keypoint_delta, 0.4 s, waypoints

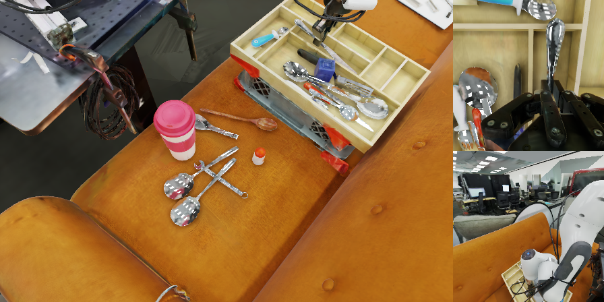R 250 567 633, -9 99 8, 68 0 73, 12. Camera 730, -1 89 46, 100 1 0

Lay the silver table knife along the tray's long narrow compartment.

R503511503510500506493501488
